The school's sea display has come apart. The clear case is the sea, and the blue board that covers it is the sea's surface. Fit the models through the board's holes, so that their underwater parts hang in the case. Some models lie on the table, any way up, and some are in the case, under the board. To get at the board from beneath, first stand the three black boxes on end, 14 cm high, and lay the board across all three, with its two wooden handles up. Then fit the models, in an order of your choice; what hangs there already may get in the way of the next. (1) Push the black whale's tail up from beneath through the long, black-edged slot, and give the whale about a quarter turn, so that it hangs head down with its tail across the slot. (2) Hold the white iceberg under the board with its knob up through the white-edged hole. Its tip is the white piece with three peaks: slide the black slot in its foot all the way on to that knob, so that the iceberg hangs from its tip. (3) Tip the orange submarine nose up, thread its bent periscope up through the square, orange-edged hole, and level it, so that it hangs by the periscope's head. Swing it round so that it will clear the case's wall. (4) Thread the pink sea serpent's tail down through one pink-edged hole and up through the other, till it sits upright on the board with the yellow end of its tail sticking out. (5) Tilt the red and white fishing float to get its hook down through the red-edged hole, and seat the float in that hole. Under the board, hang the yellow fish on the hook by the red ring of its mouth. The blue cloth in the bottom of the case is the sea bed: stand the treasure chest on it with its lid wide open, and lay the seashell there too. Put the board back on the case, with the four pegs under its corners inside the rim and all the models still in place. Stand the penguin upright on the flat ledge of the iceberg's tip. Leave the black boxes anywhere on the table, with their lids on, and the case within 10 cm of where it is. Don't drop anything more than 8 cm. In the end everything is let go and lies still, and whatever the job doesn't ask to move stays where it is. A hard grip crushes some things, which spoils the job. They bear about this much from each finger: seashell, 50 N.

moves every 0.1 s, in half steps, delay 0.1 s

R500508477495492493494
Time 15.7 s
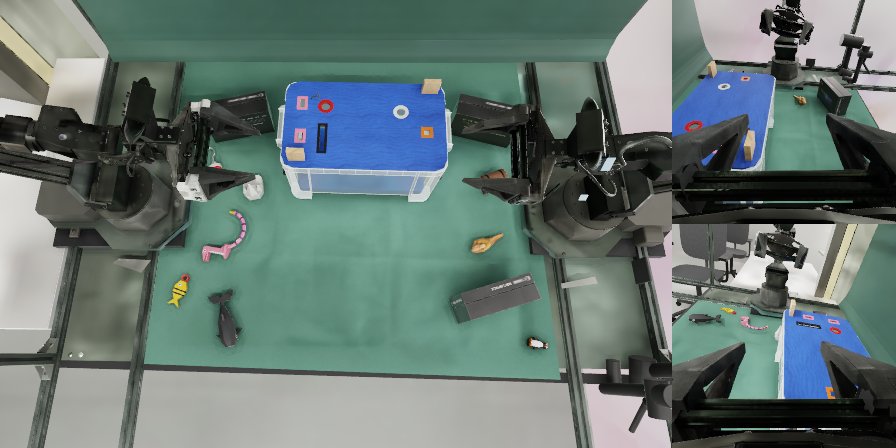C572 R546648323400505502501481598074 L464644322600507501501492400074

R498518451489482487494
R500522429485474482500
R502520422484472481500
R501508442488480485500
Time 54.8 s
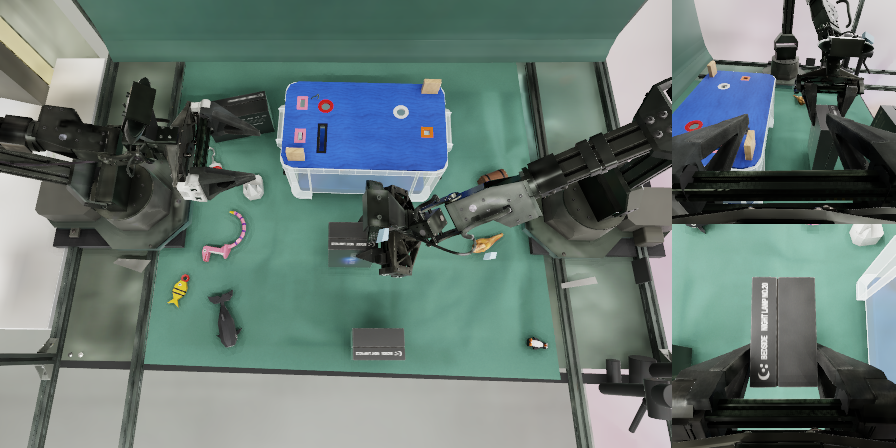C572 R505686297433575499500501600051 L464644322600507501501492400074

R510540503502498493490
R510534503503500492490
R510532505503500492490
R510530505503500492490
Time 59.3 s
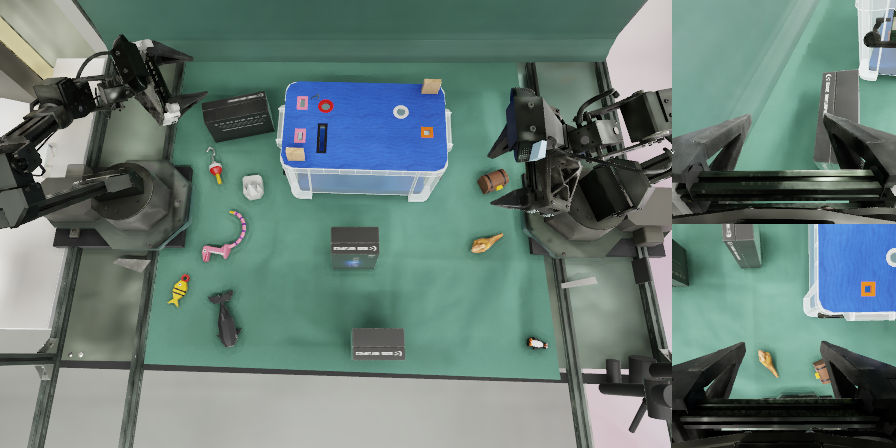C572 R559648313453588504503497600074 L424678380577540550540531414069

R547474505498498494500 L465540488477496502500
R544478502498496494500 L471542479475500497500
R546480502497494493500 L471546475474504495500
R548478501496494495500 L469546476474504493500
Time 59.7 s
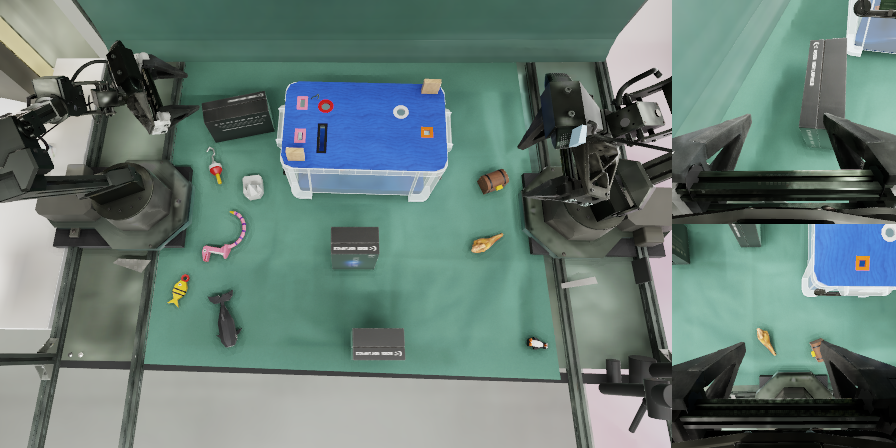C572 R571643314457590501500499600074 L418687376578549540537515408069

R526486501 L481540479480510488500
R506492500 L492532486490514485500
R497496499 L498526490494512485500
R495496498 L498518494495508487500
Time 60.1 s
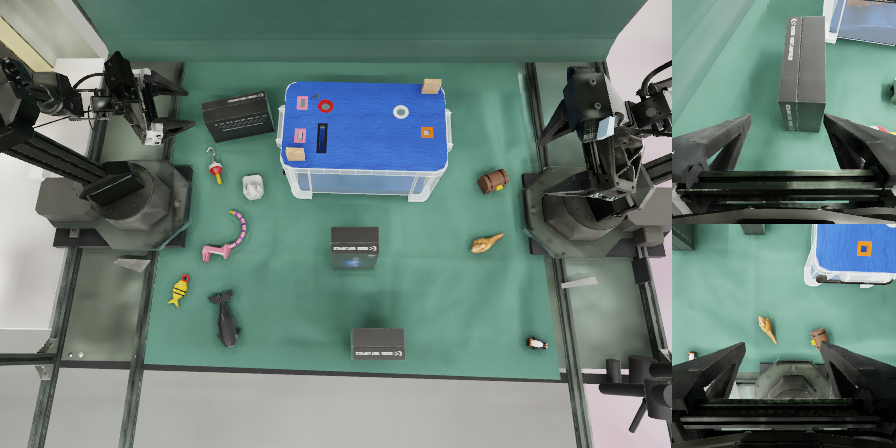C572 R573642315457590500499500600074 L417693372584546529530506405069

R495496498 L498514494498506488500
R495496498 L499510496499506487500
R495498498 L499510496499506487500
R496500500 L500510496499504487500
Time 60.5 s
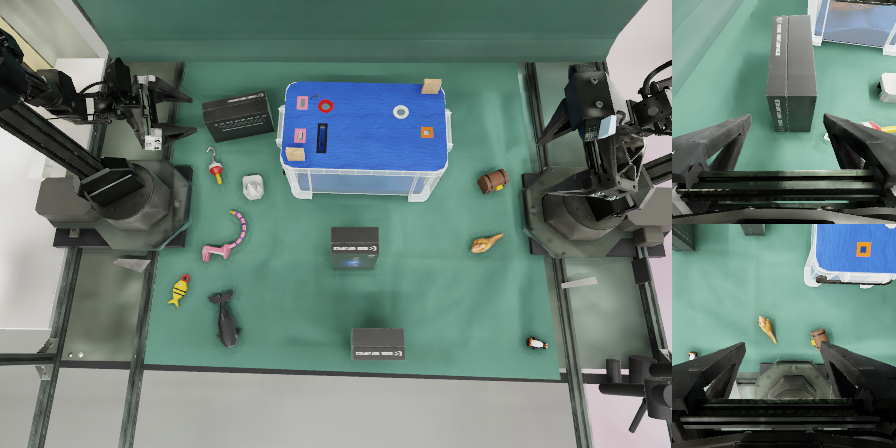C572 R573642314457590500499500600074 L417696371589540523524502403069

L500510496499504487500
L499506498501502491500
hold
hold
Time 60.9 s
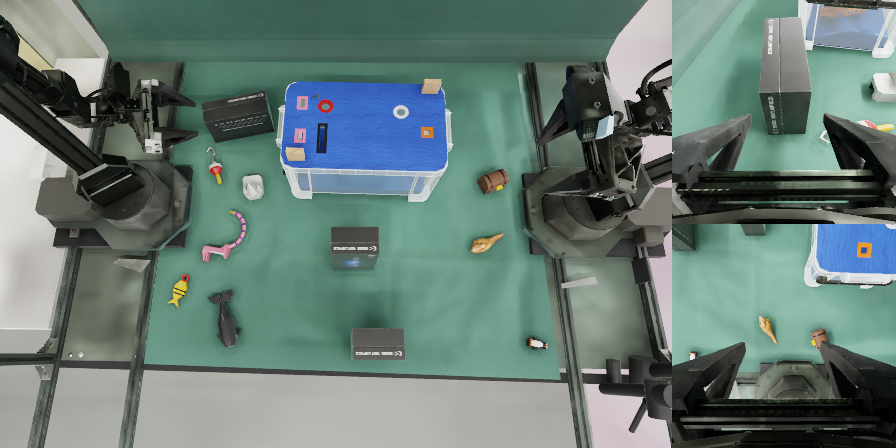C572 R573642314457590500499500600074 L418697370592535519520501402069

L496498501
L496498501
hold
hold
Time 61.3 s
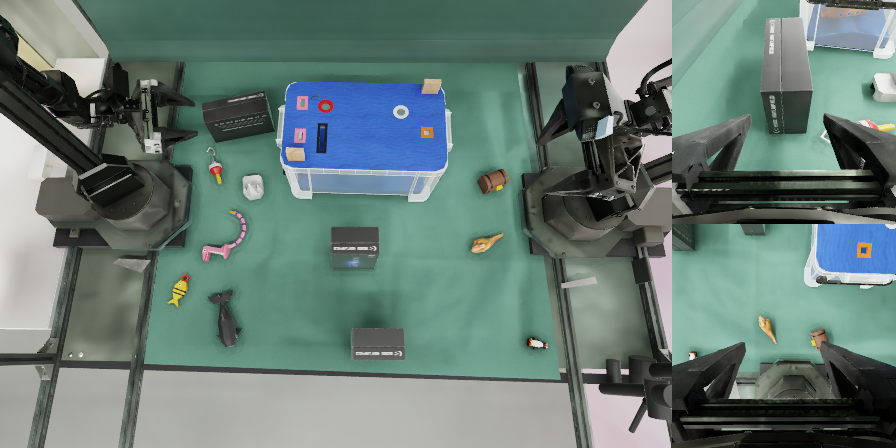C572 R573642314457590500499500600074 L417697370592535520521501402069

hold
hold
L523506504
L542512508
L541512501
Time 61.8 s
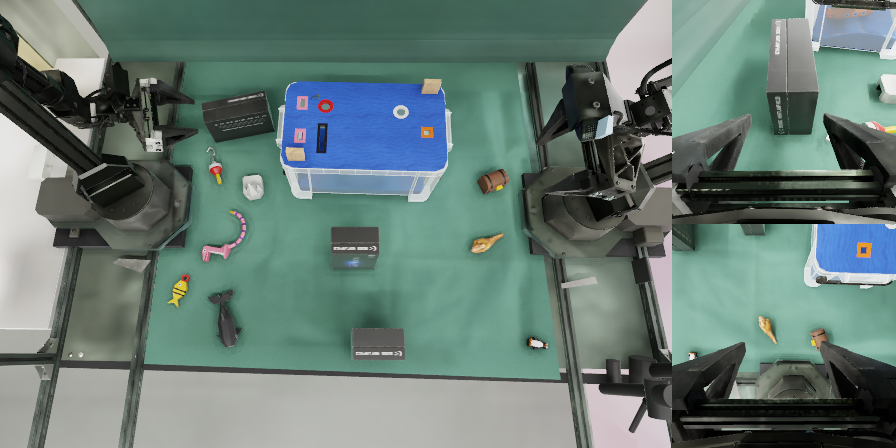C572 R573642315457590500499500600074 L420698372591534522522503403069

L540514499
L537514501
L539514500
L529510497
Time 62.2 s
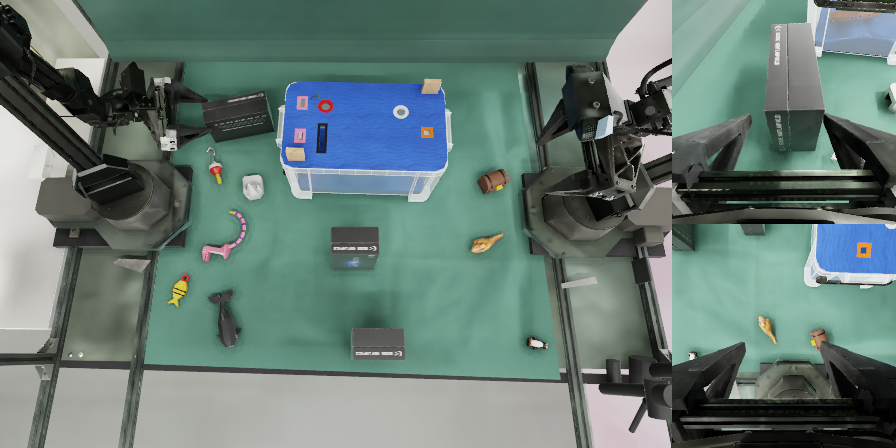C572 R573642315457590500499500600074 L425699373591534522523503403069

L524510495
L521510494
L523510493
L521510494
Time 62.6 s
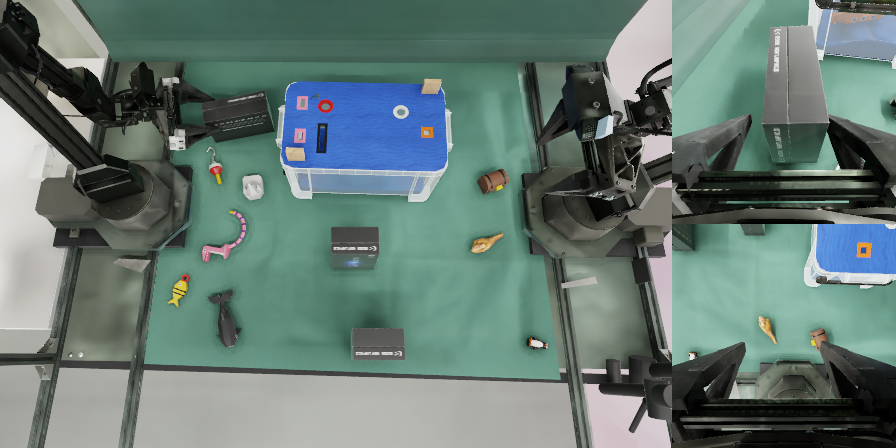C572 R573642315457590500499500600074 L429700374591534522523503403069

L522508496
L521508494
L516508492
L510506492
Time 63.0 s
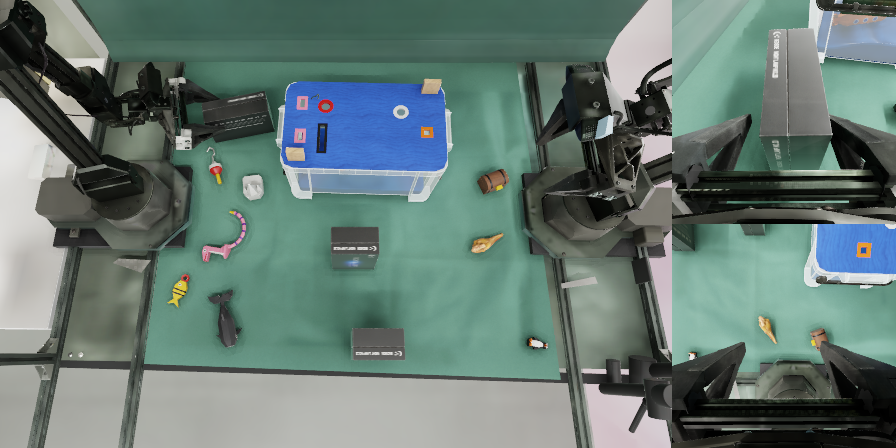C572 R573642315457590500499500600074 L431701375591534522523502403069

L505506492
L505504490
L506504489
L505504490
L503502492
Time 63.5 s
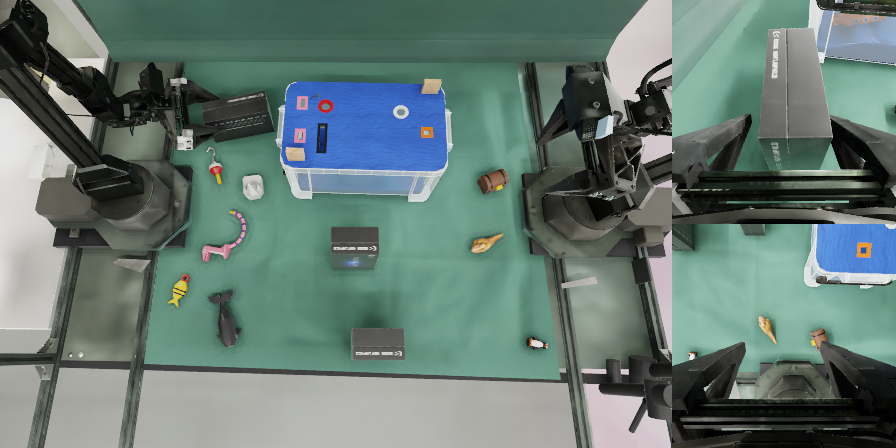C572 R573642315457590500499500600074 L432701374591534522523502403069

L502502493
L502502495
hold
hold
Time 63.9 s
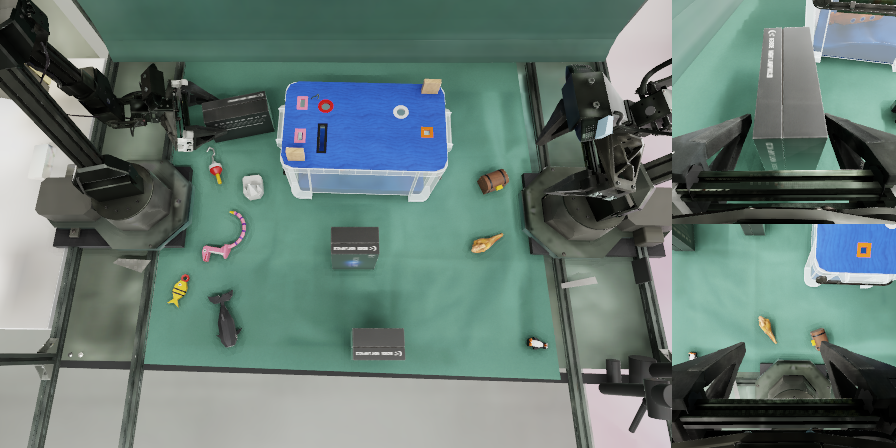C572 R573642315457590500499500600074 L432702374592534521522501402069

L501500502500498500460
L498500501500498500460
L500500500500500500460
L500500500500500500460
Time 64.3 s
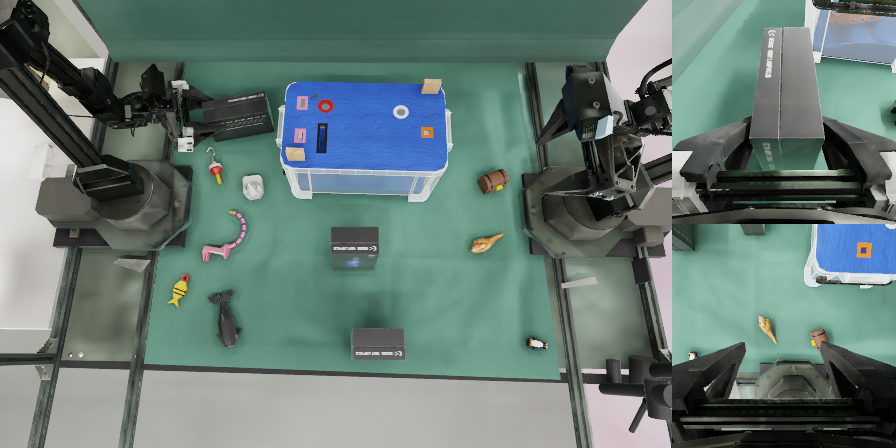C572 R573642315457590500499500600074 L432702374591534521522501403050

L498500501500500500460
L498500501500500500460
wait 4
L501476502
L501454504
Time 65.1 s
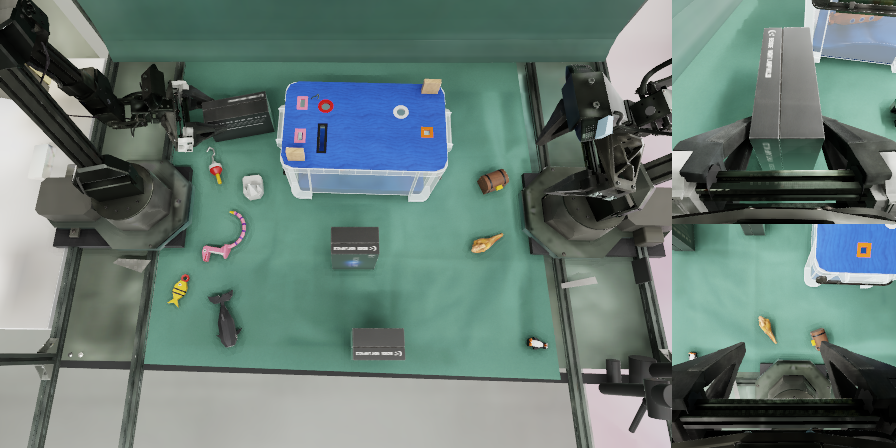C572 R573642315457590500499500600074 L432701373592535520522500402050

L508442521516502502490
L517444532531506507490
L527452543540510510490
L534454553543510511490
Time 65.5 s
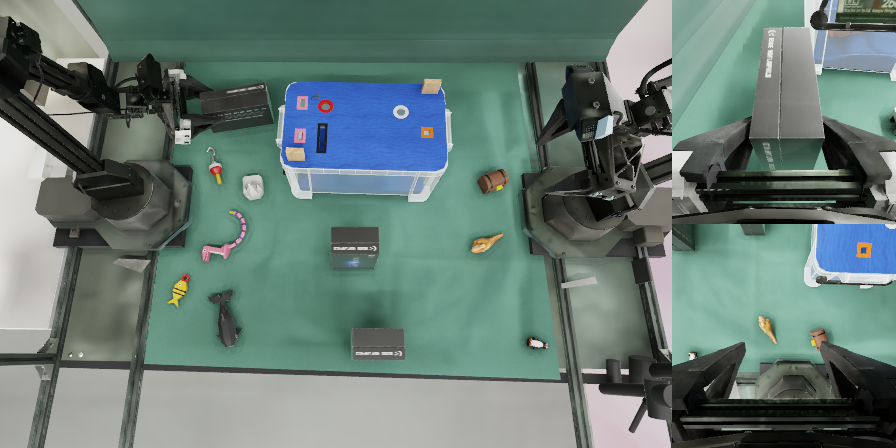C572 R573642315457590500499500600074 L434693376591536522518513403050

L537456557544508509490
L539454558546508508490
L543452556547508505490
L547446555548508503490
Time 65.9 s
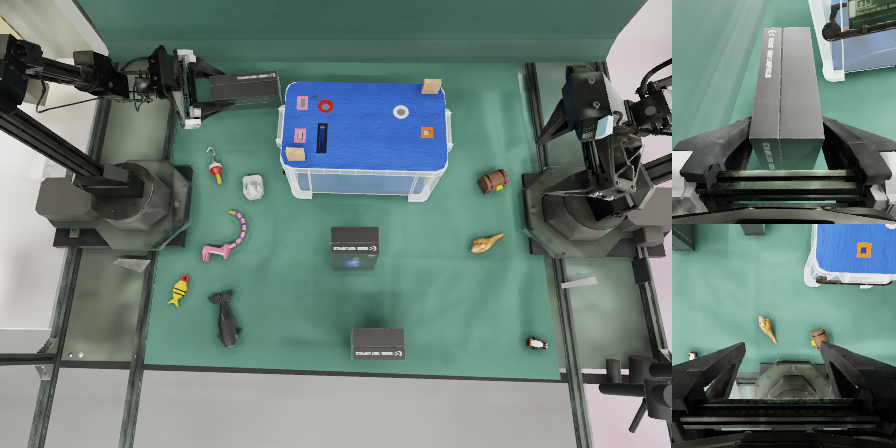C572 R573642315457590500499500600074 L441688383590535524510538408050

L553440553548506503490
L557436549548506501490
L564430544548508501490
L565426541547508499490
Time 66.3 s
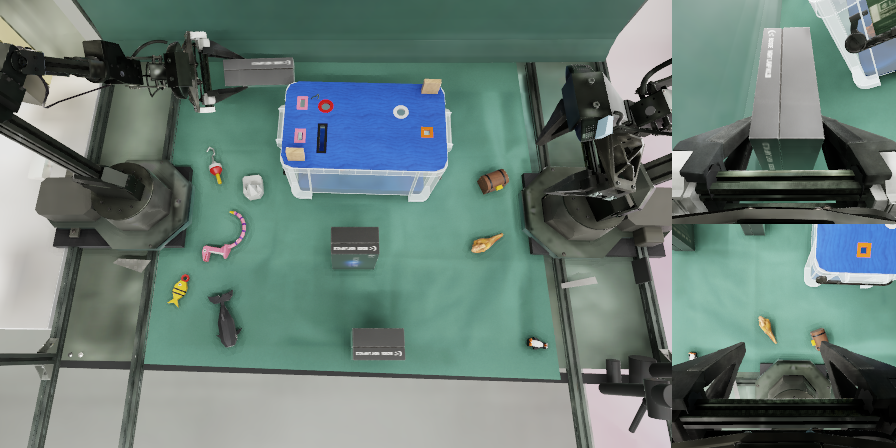C572 R573642315457590500499500600074 L450681389591532527503561421050

L572422541547506499490
L578418541547504499490
L591416536546504502490
L597410535546504502490
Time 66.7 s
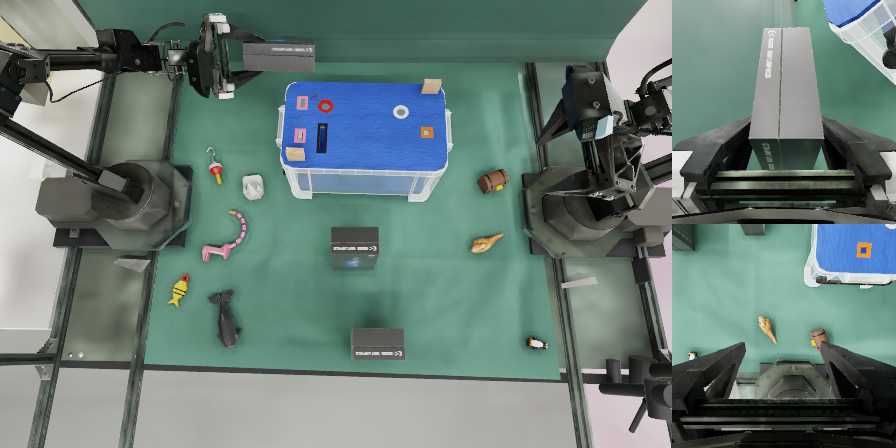C572 R573642315457590500499500600074 L462672394591528530496580440050

L594414528541504501490
L588422522534502500490
L584430517530500499490
L557444514518500497490
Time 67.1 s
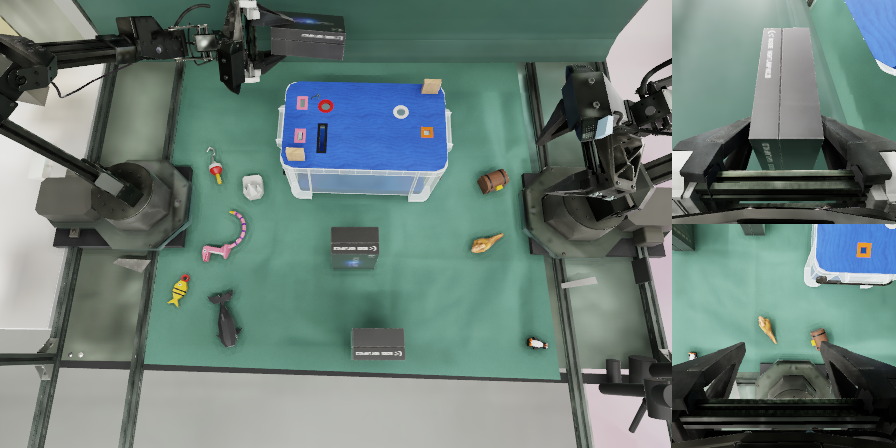C572 R573642315457590500499500600074 L476664396591525532490591459050

L559444509516500498490
L568440508520498501490
L584434500522500502490
L565442496516500498490
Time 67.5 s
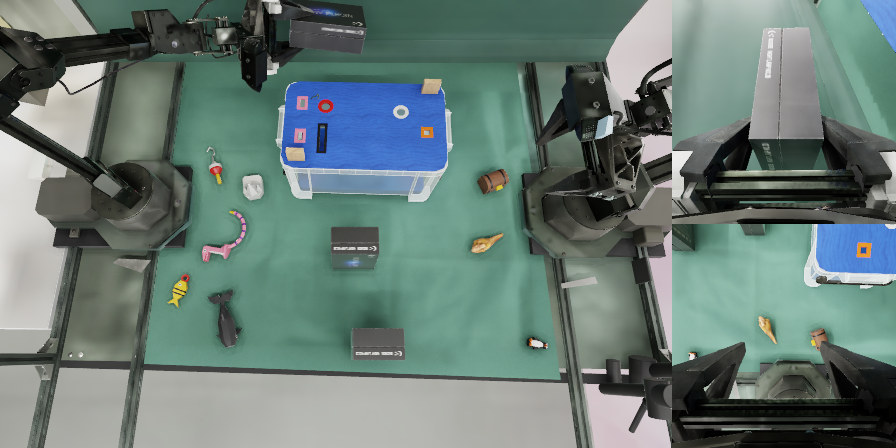C572 R573642315457590500499500600074 L486659396590526534485594468050

L561444496514500497490
L567440496515498499490
L581436488517500500490
L563444486512502498490
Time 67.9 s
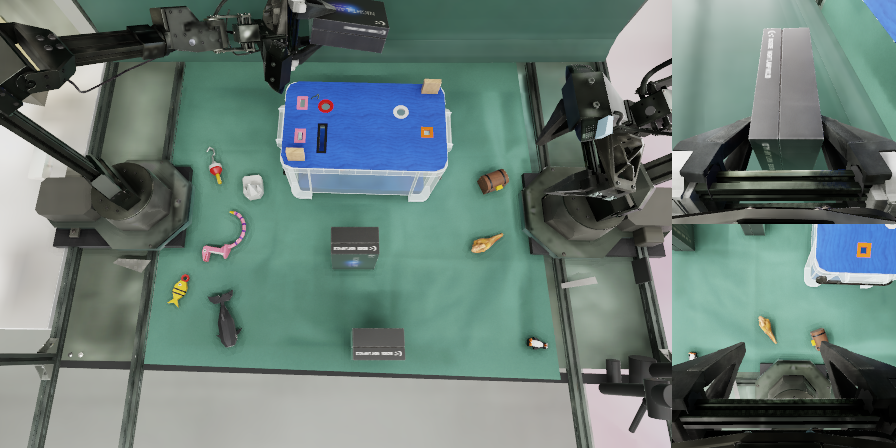C572 R573642315457590500499500600074 L498655393589528536480595477050

L561444481510500498490
L566440481513498501490
L578436470514500503490
L560444472510502498490
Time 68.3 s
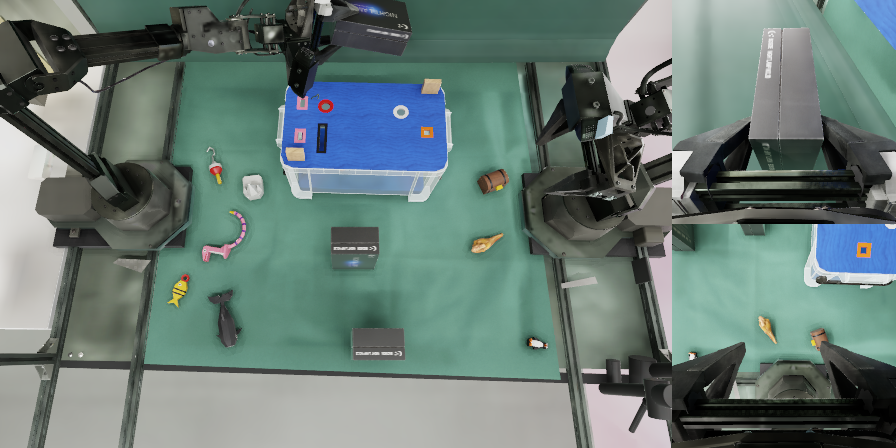C572 R573642315457590500499500600074 L506653390588531537474595483050

L556444468509502496490
L559442469508500499490
L571440457510500503490
L556444461508502499490
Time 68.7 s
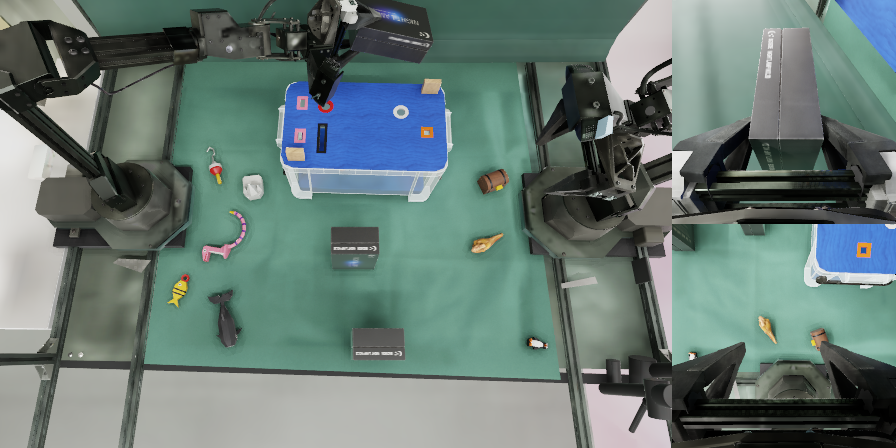C572 R573642315457590500499500600074 L515651384586533538469594488050

L552444456506502500490
L551444455505500502490
L559442443504500505490
L547448450
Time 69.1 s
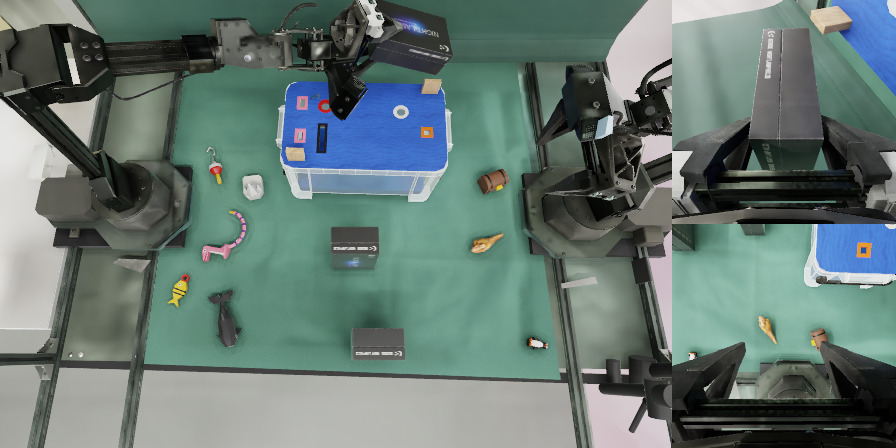C572 R573642315457590500499500600074 L523649377584538540461592494050

L543448445499502498490
L544446442504502500490
L549444432505502502490
L536446443
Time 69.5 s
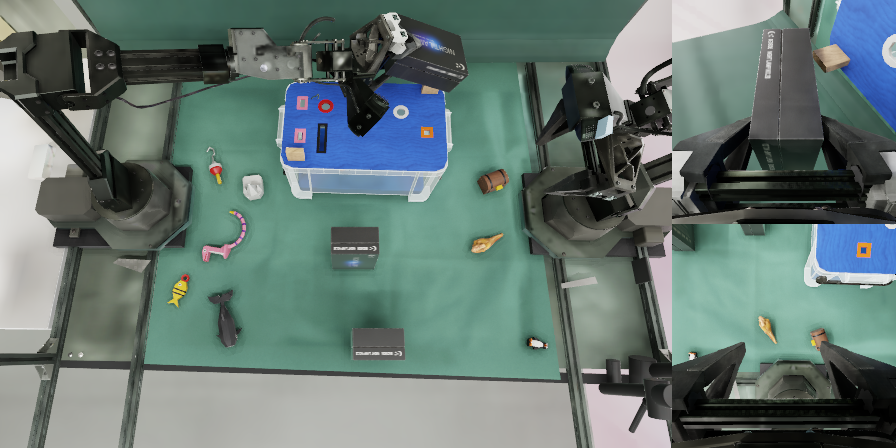C572 R573642315457590500499500600074 L530649367581543539455589495050

L532450438502504499490
L532448438503504503490
L536448426504504505490
L527448438
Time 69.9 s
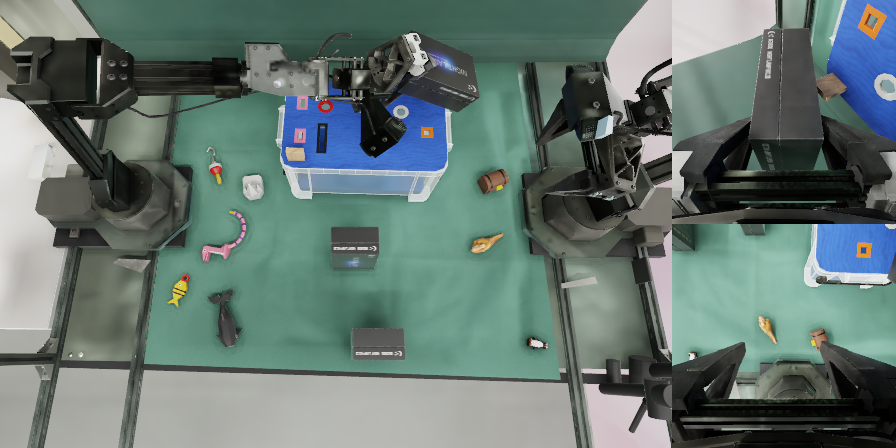C572 R573642315457590500499500600074 L534648357578549539448585498050

L523450433501504497490
L521450432503504501490
L523448420503504503490
L518450435
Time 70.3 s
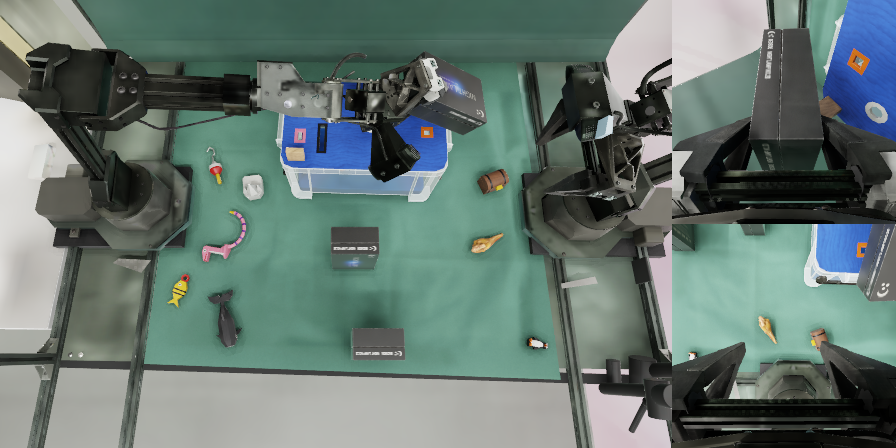C572 R573642315457590500499500600074 L537648346575554538442581501050

L515450432500506500490
L511450429501506502490
L509450419500506504490
L508450432
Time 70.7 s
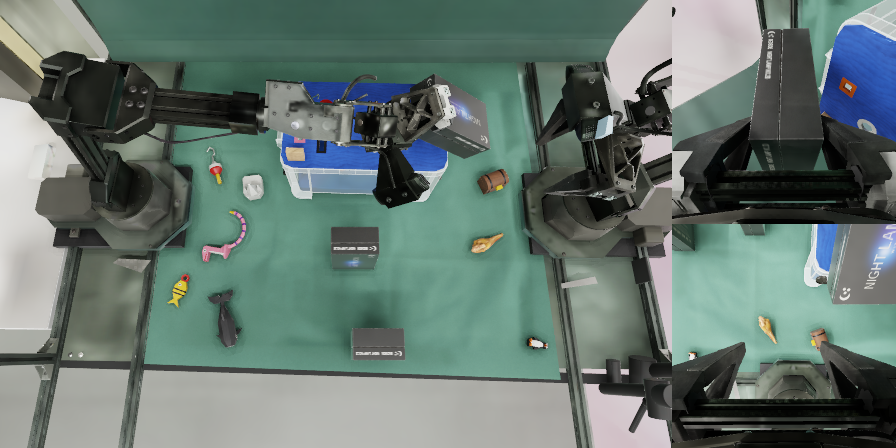C572 R573642315457590500499500600074 L538648333572560536435576504050

L503452430500506500490
L500452427501506502490
L498454417501506504490
L500452434499506498490
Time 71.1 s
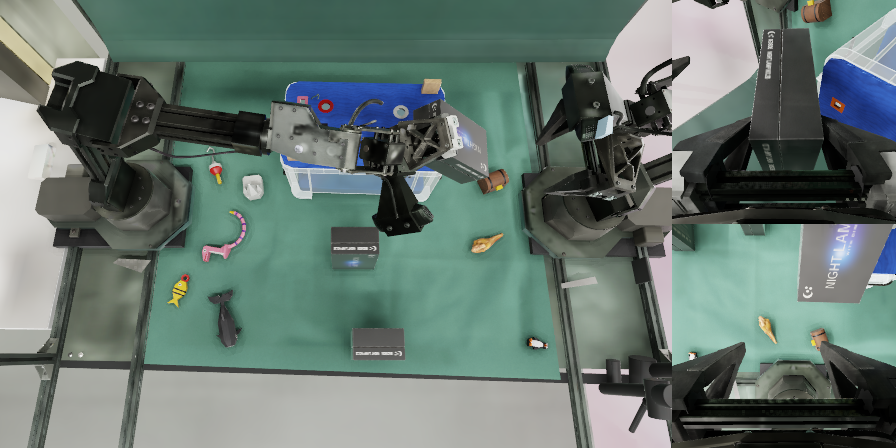C572 R573642315457590500499500600074 L538649324568564535430571507050

L497450432499506498490
L492452428499508503490
L488454419500508504490
L492454435497506499490
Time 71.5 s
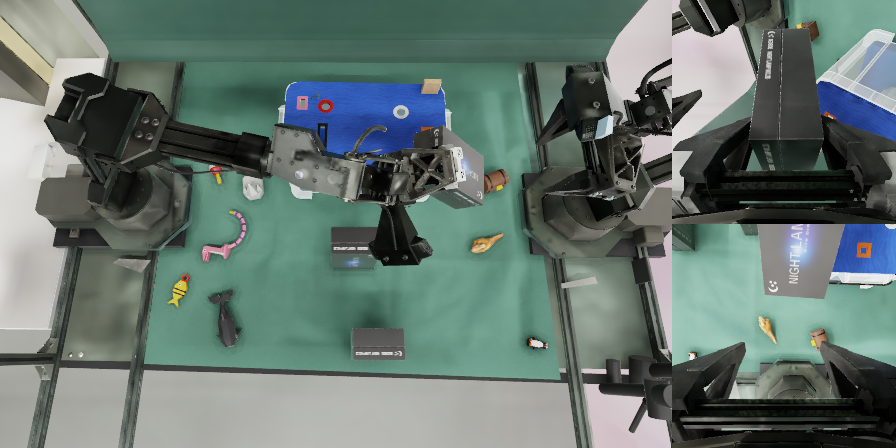C572 R573642315457590500499500600074 L536649312565569533425565511050

L489456432497508499490
L483454429499508503490
L478456421500508504490
L484456437498508501490
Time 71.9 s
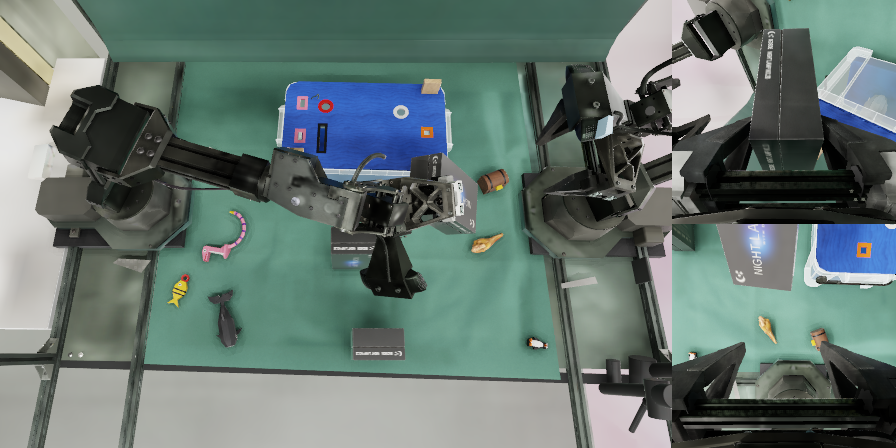C572 R573642315457590500499500600074 L534649301561573532421559515050

L480460437496508501490
L473466435498506505490
L467470427497506510490
L476466438497506503490
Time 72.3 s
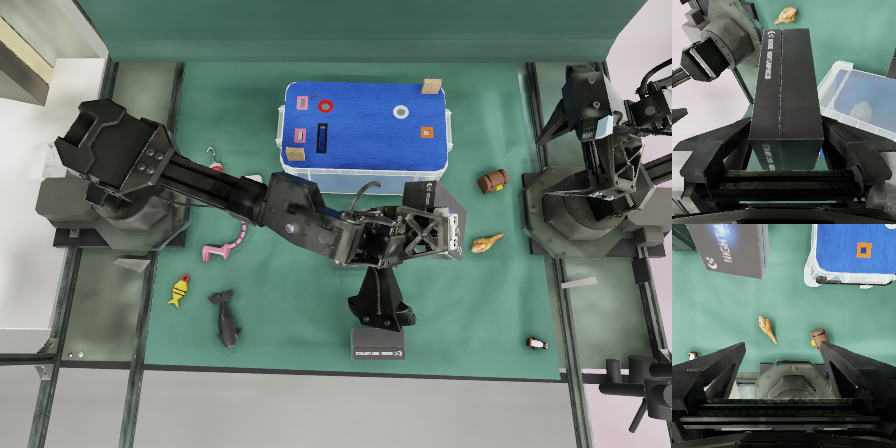C572 R573642315457590500499500600074 L528652289555578530416551520050

L473474442495506504490
L468484444495504510490
L462492440497502514490
L472482451496502506490
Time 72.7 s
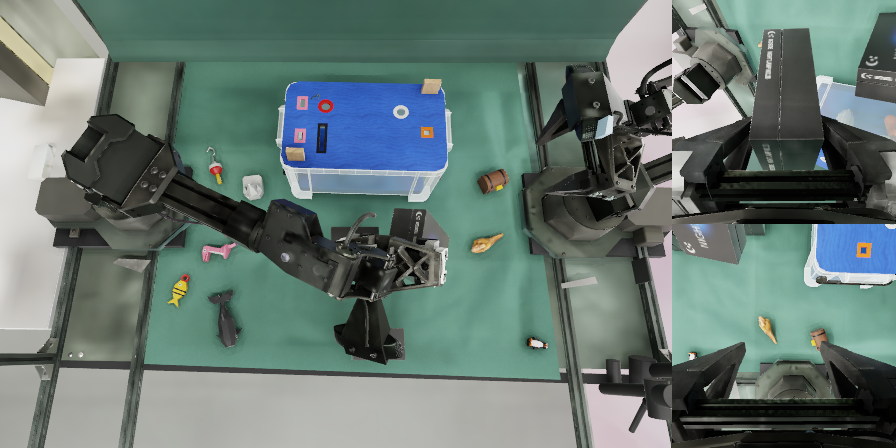C572 R573642315457590500499500600074 L524656282547583529412542521050

L472492455495500508490
L468506461494498513490
L464518462494494517490
L464524469494490517490
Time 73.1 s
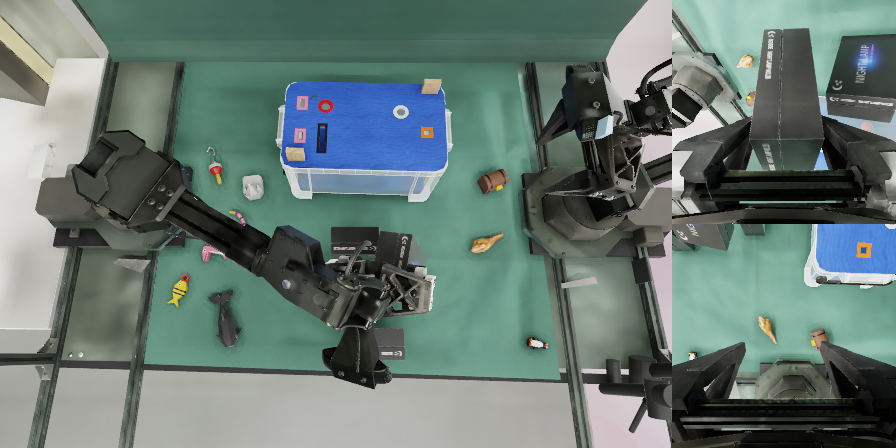C572 R573642315457590500499500600074 L517665275533589530406528520050

L465530475495488519490
L468530483496488517490
L470530490496484517490
L472526494497484514490
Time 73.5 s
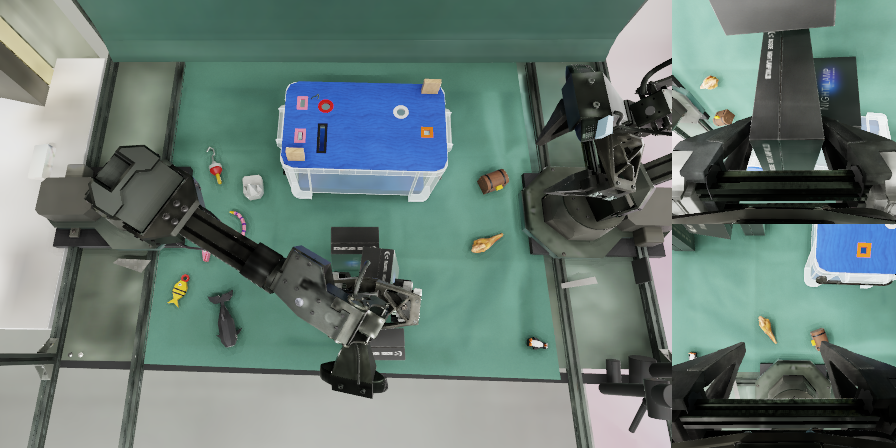C572 R573642315457590500499500600074 L512674274520593532402516513050

L472524494497486514490
L477514496497490510490
L482506498498492507490
L484500498498492505490
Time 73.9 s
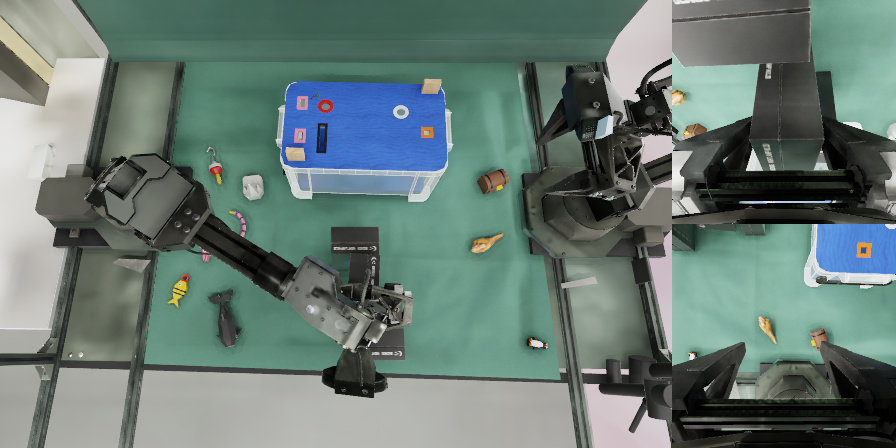C572 R573642315457590500499500600074 L508683273508594534400506507050

L486494497498492505490
L489490498497494503490
L491490499498494501490
L493486498498494501490
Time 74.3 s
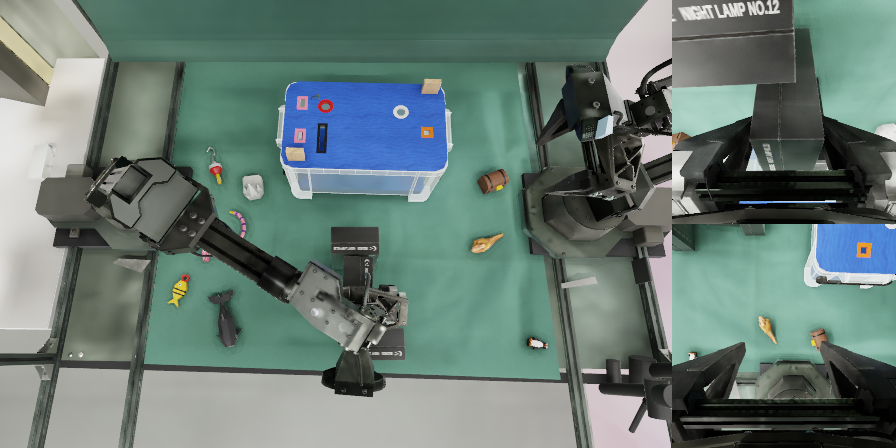C572 R573642315457590500499500600074 L505687273502594535400501504050

L493488498498494501490
L493486498498494501490
L497482499
L499478498
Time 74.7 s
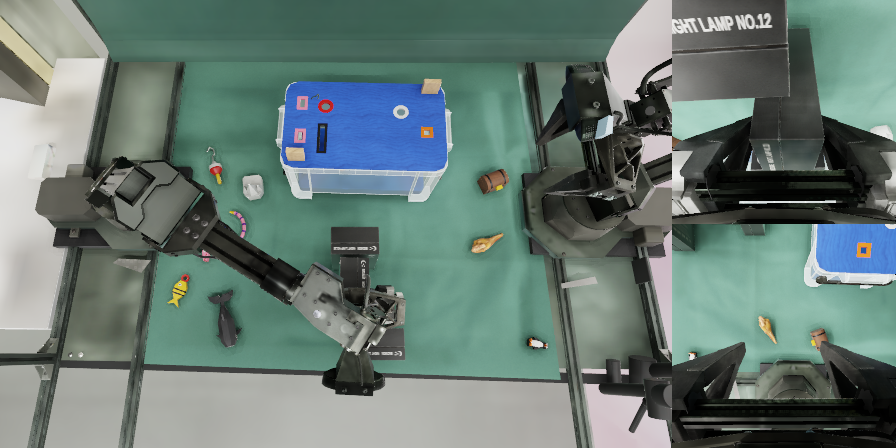C572 R573642315457590500499500600074 L504689273499594535400498502050

L501474497
L501474497496498495490
L501472497496498495490
L501474497
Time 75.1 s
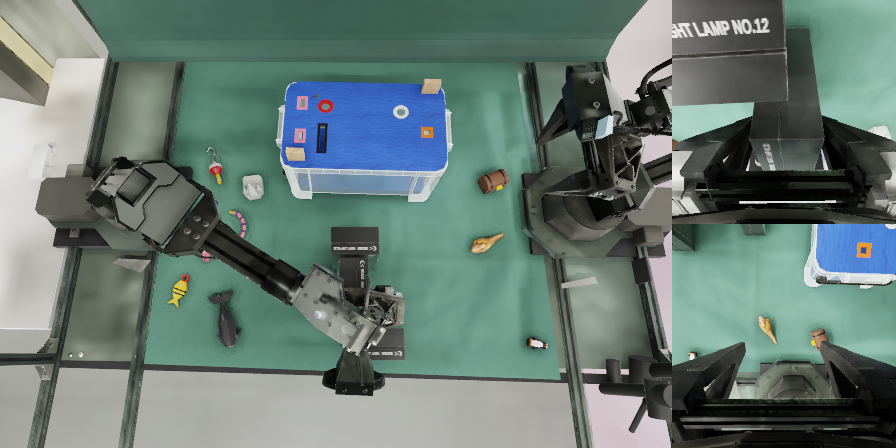C572 R573642315457590500499500600074 L504689273498594535400498501050

L504474499
L504474499
L504480499
L504484499
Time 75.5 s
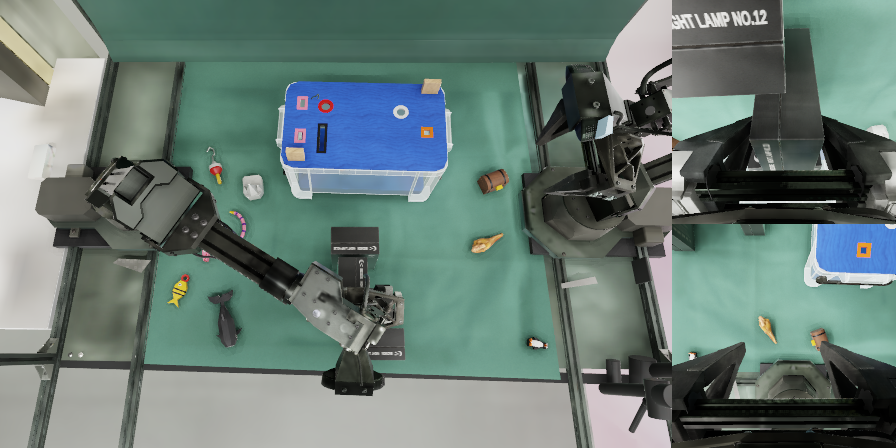C572 R573642315457590500499500600074 L503687273499594534400499501050

L504494499
L504496500
hold
hold
